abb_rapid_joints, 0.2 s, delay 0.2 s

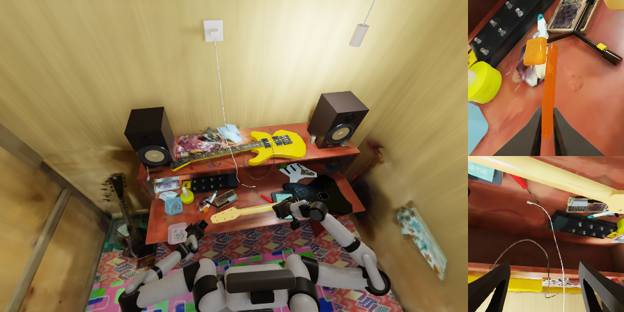R joints 42 93 89 -146 -38 -62 -31, 358 -185 310, 56 26 -78, -43 90 -1, 63. L joints 38 92 4 -137 29 5 19, 378 258 81, 84 -23 -50, -49 -72 -49, 10. Camera -57 76 1228, 64 -4 -77, -6 -100 0
T_ROB_R: MoveAbsJ [42.4,92.7,89.5,-145.6,-38.1,-61.7,-30.7], vmax, fine, tool0;
T_ROB_R: g_MoveTo 63.1;
T_ROB_L: MoveAbsJ [37.7,92.0,3.9,-137.1,28.7,4.9,18.7], vmax, fine, tool0;
T_ROB_L: g_MoveTo 10.2;

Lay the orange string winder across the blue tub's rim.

T_ROB_R: g_MoveTo 63.7;
T_ROB_L: MoveAbsJ [51.1,88.8,27.1,-135.2,39.8,11.3,16.2], vmax, fine, tool0;
T_ROB_L: g_MoveTo 4.4;
